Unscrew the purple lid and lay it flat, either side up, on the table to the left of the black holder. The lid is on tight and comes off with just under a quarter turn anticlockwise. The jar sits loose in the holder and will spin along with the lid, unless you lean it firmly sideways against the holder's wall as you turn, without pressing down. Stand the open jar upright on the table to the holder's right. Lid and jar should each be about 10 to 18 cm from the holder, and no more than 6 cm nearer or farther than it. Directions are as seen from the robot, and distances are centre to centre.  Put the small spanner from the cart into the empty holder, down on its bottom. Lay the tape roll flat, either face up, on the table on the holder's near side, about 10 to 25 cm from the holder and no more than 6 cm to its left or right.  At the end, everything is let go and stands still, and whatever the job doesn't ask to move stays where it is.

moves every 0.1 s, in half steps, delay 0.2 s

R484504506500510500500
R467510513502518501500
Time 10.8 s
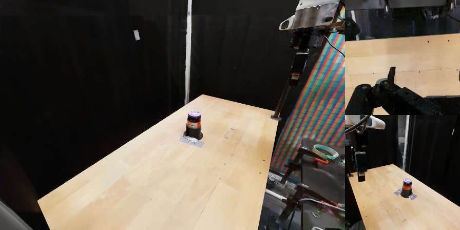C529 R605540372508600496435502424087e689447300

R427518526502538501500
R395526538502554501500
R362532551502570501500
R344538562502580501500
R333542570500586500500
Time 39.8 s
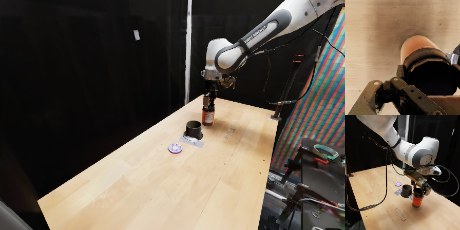C529 R550593429499600497444497417069e633471366

R494518515505496497490
R494518515505496497490
R494516515505496497490
R492514512505498497490
R491510510
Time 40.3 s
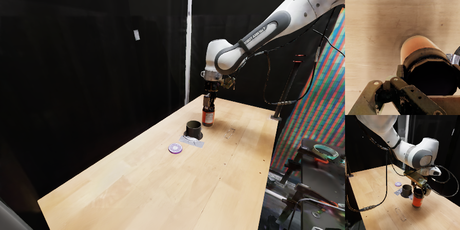C529 R550594430499600498445498417069e632471366

R492508506
R496508505
R499508502
R502508501
R503506497
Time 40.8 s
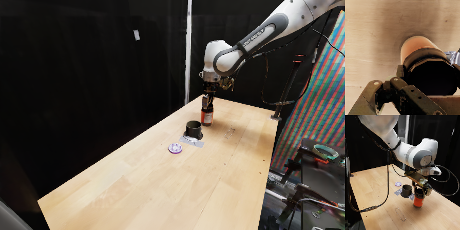C529 R549594431500600500446500416069e631472366

R505506497
R506506495
R506506495
R506506495498500499519
R506506495498500499519
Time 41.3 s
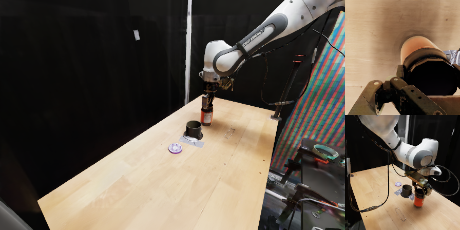C529 R549594431500600500445500416069e631473366

R506506495498500499519
R503502497500500500512
R501474498
R500450500
R505416497
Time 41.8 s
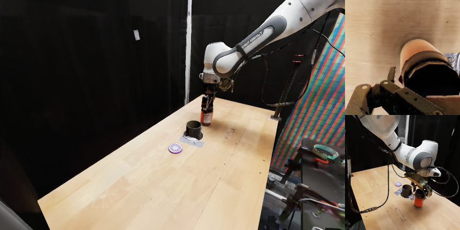C529 R549596431500600499445499416088e631473366

R511390491
R538392472
R558406452
R600440421494502500500
R636466399492502498500
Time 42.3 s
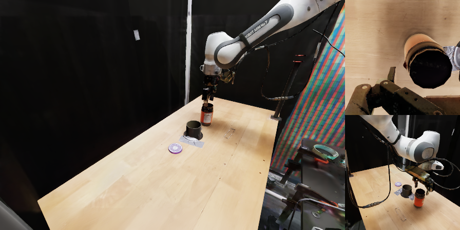C529 R550583432500600502445502417088e635467362

R666486389490508497500
R681494389490512497500
R690500394490516497460
R694502401491518495460
R694504409491520495460
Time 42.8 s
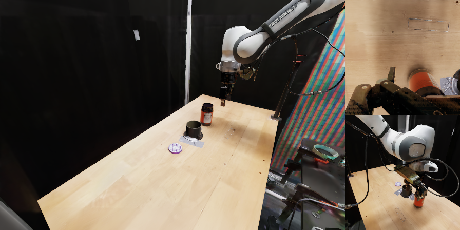C529 R576582419505600496439500421084e645455351

R692506415493520496465
R688510420492520498474
R685512423492520498483
R684514427492520498492
R682514429492522498500
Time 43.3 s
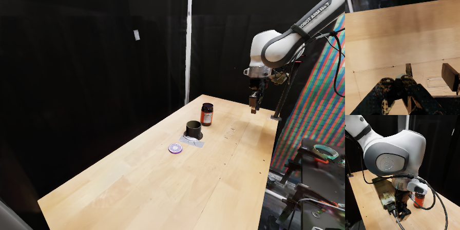C529 R610586407511599488428499430040e655447339

R679516432494522498500
R676516433494522498500
R676518433495520496500
R678518436495518496500
R668518439497516495500
